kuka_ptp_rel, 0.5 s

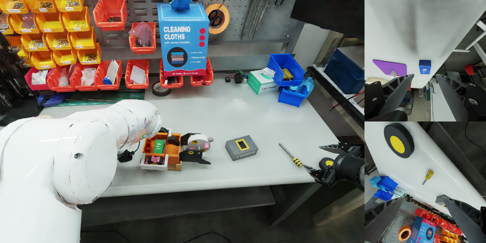R joints 123 -34 -151 -113 -111 3 -18, 413 -456 103, 76 14 -63, -47 79 -39, 83. L joints 147 98 -99 -71 -56 40 -69, 481 292 55, -6 71 -71, -100 -9 0, 47. Camera 96 17 658, 68 -8 -73, -12 -99 0

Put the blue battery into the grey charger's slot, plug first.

R: PTP_REL {A1 -2.50, A2 2.67, A3 -4.73, A4 10.46, A5 11.82, A6 6.08, A7 -7.01}
R: GRIP(83.3)
L: GRIP(47.7)
